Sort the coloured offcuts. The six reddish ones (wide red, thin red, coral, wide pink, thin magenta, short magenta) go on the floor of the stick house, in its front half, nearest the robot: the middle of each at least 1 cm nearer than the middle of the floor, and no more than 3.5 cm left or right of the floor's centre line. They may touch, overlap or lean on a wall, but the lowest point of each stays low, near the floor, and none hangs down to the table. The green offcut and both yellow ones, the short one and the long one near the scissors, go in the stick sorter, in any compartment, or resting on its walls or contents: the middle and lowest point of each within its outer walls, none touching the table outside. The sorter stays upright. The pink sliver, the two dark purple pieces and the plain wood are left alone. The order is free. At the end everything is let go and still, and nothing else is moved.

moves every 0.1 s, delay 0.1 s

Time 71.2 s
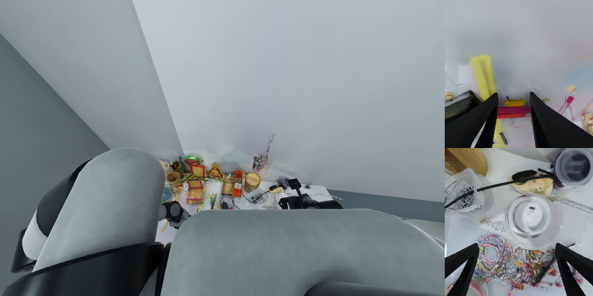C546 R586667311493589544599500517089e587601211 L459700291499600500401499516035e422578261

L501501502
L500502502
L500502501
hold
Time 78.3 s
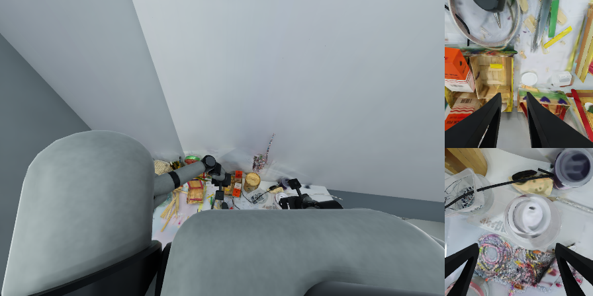C546 R586667311493589544599500517089e587601211 L500677339501599514400500509027e442585283

L464527479506497501500
L477529484505498500500
L486531485503499499500
L493527490
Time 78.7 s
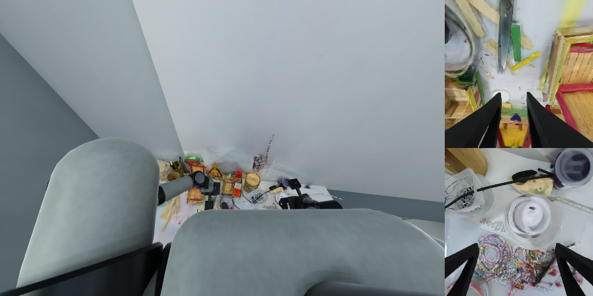C546 R586667311493589544599500517089e587601211 L486687333501597524400499505027e435585275

L499523493
L506514497
L505508500
L502504500
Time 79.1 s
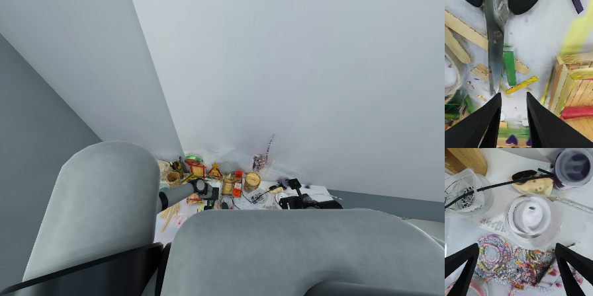C546 R586667311493589544599500517089e587601211 L485695331501597524400499505027e437589273

L500503499
L501501498
L501501498
L501501498
L500501498
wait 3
L501505499499500500489
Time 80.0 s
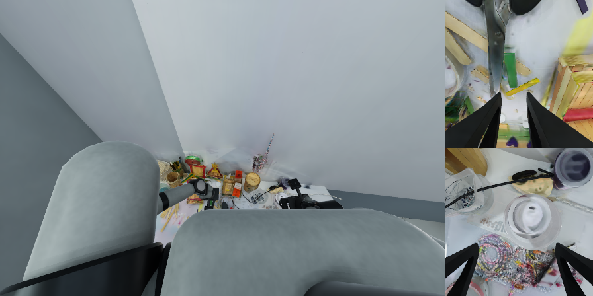C546 R586667311493589544599500517089e587601211 L486695331501597524400499505027e438589273

L501509499499500500489
L501510499500500500494
L501510499
L501508500
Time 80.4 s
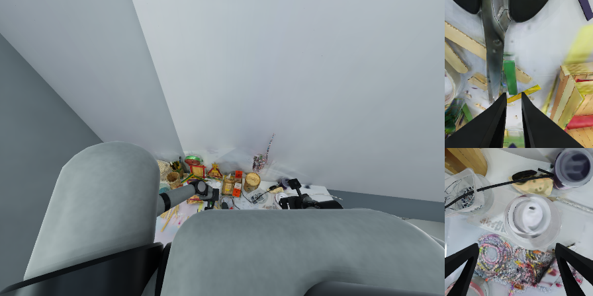C546 R586667311493589544599500517089e587601211 L485698331500597523400499505016e439590274

L501505501
L501503502
L501502502
L501501502
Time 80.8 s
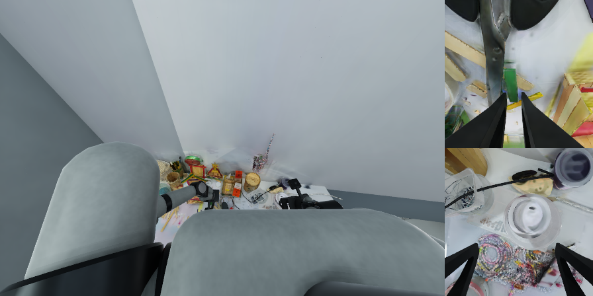C546 R586667311493589544599500517089e587601211 L486700330501597523400499505016e440591273

L500502502
L500502502
L500501502
L500502502
L500502502
L500502502
L500502502
L500502502500500500492
L500502502500500500492
L501501502
L501500500
L502499500
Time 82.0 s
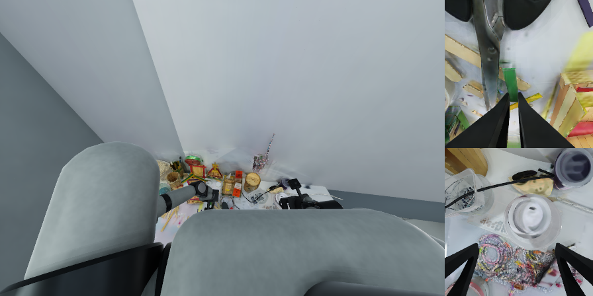C546 R586667311493589544599500517089e587601211 L485700330500597523400499505009e440591274

hold
hold
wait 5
L500495500
L500490500
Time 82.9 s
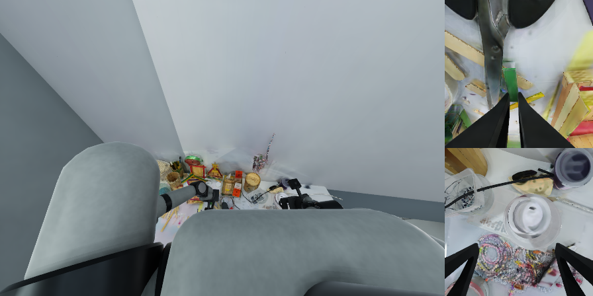C546 R586667311493589544599500517089e587601211 L486699331501597523400500505009e440591274

L499482506
L498478510499501501500
L501467521499502501500
L503461526499502502500
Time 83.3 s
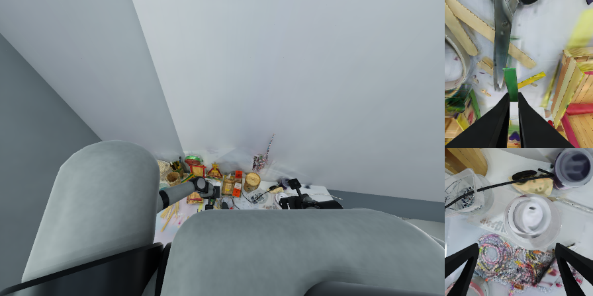C546 R586667311493589544599500517089e587601211 L487692333502597523400501505009e438588275

L508464530499503502500
L512470532499503501500
L521478526498502501500
L528484519498502501500
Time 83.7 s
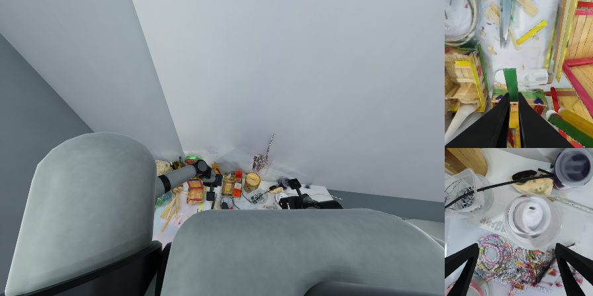C546 R586667311493589544599500517089e587601211 L491679344500598521400499508009e439583282

L533496511498503500500
L534506504498503500500
L531517496498503501500
L529522494498503501500
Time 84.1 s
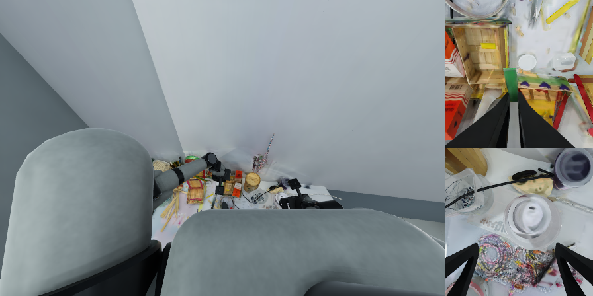C546 R586667311493589544599500517089e587601211 L503677349501598519401498511009e449585288

L524529490498503501500
L520531490
L512526493
L506521497
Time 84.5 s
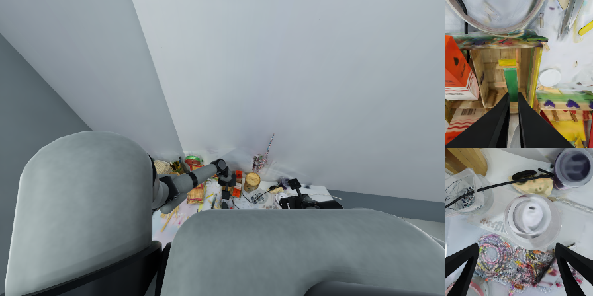C546 R586667311493589544599500517089e587601211 L510688346499598517401497513009e459589289

L502514500
L502509501
L502504502
L501501501
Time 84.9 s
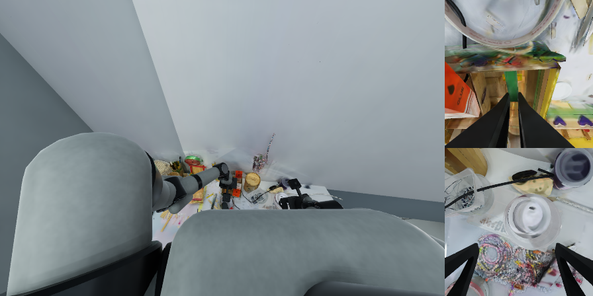C546 R586667311493589544599500517089e587601211 L511694345499599517401497514009e463591289

hold
hold
L498501500
L498501501
L499501501
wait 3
L500500500500500500508
L500500500499500500508
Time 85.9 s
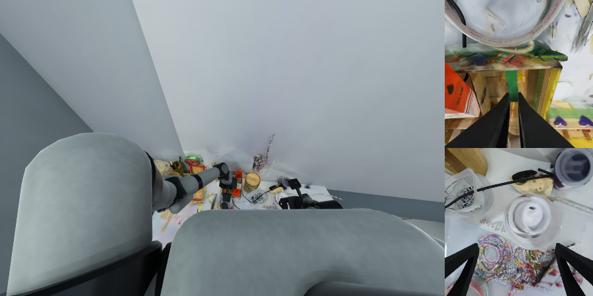C546 R586667311493589544599500517089e587601211 L511694345499599517401497514010e463591289

L500494500499500500505
L501489500
L501481499500503499500
L497477498501505500500
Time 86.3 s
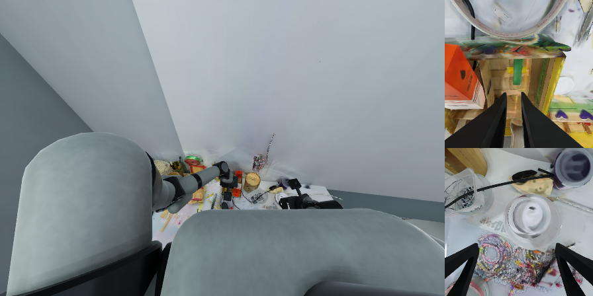C546 R586667311493589544599500517089e587601211 L513690346501598517401499514015e461590289

L489475496501508500500
L483475494501511499500
L474482490502512499500
L469487486503513499500
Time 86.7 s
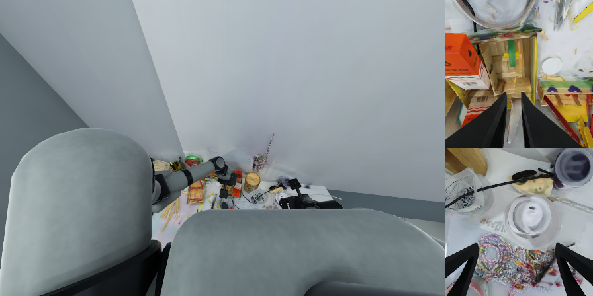C546 R586667311493589544599500517089e587601211 L510680345506598520403500526015e451585288

L461500481503513499500
L453510480503513499500
L456519482503513500500
L463523484503513500500
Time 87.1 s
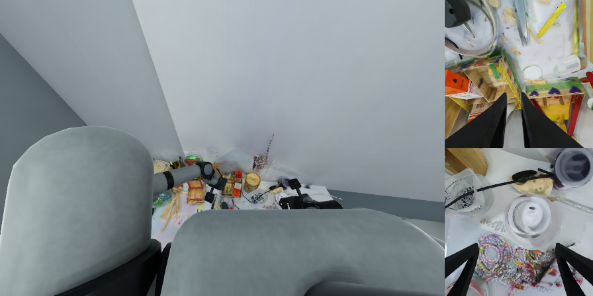C546 R586667311493589544599500517089e587601211 L496680339513596523410502544015e439579285

L478526489504511498500
L483530490504510498500e505500503
L490530489502508500500e511501508
L498521497502507500500
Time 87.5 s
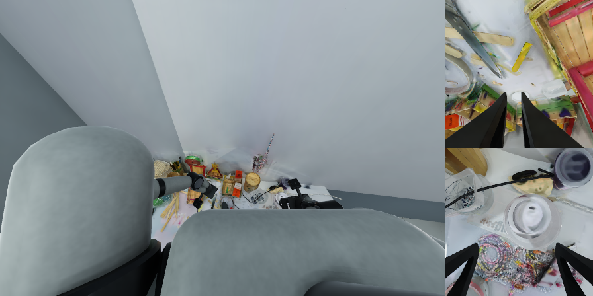C546 R586667311493589544599500517089e587601211 L485691334518595525418500558015e437578283

L508509507502504498500
L507506503
L502504500e507497507
L500503498e504495506
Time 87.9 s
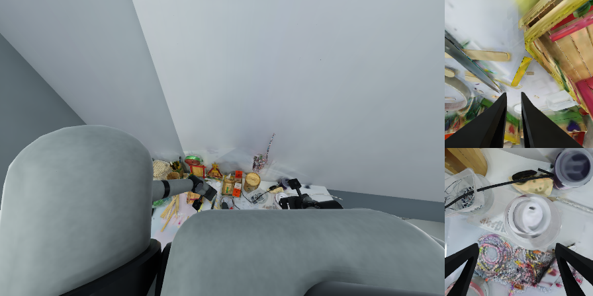C546 R586667311493589544599500517089e587601211 L486695335521594526421500562015e441580285

hold
L501498504
hold
hold
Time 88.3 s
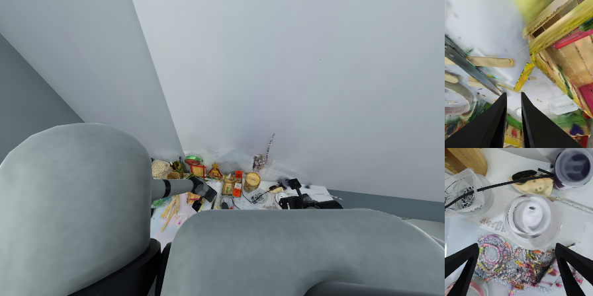C546 R586667311493589544599500517089e587601211 L486696334521594525422500563015e442579286

hold
L500501501501500500509
L500502502501500500509
L499504502500500500505
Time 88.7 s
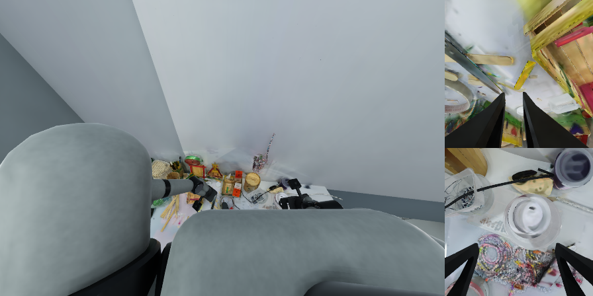C546 R586667311493589544599500517089e587601211 L486696334521594526422500562021e443579286

L500504502e510495510
L502504502e512494511
L503503503
L503503507
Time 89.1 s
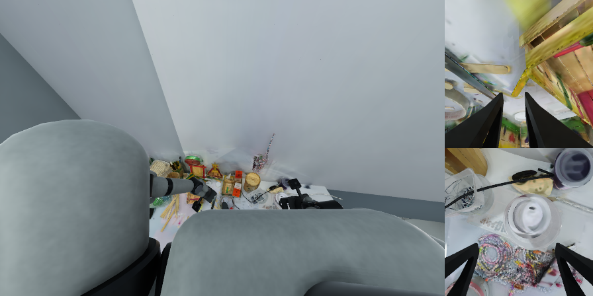C546 R586667311493589544599500517089e587601211 L486697335520594526421500562024e446578289

L502507503
L501507501e513500507
L503507498e513498508
L504504498
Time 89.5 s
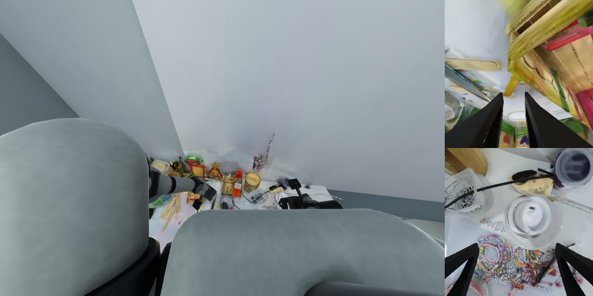C546 R586667311493589544599500517089e587601211 L485699336520594526421500562024e449578290

L504501502
L502502499
L501502499e504499503
L501501499e504498503
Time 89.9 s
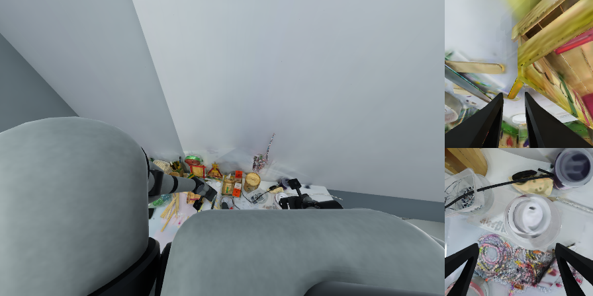C546 R586667311493589544599500517089e587601211 L486700336521594526421500562024e451578291

hold
hold
L498502499
hold
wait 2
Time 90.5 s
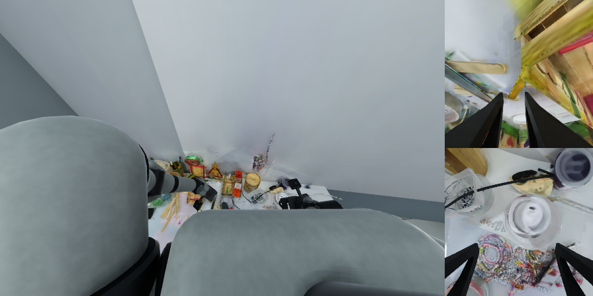C546 R586667311493589544599500517089e587601211 L487700336521594526422500562024e452578292

hold
L500501500500499500484
L500501500500499500484
L501500500500500500493
